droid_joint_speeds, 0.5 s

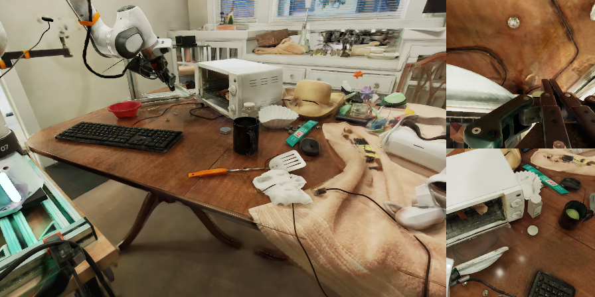R joints 40 27 -19 -124 20 179 9, 641 204 113, 47 7 -88, 4 99 11, 0. Camera 12 -657 353, 66 59 -47, 66 -75 -2

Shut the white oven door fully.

[0.07, 0.14, -0.22, 0.31, -0.12, -0.15, 0.05, 1.00]
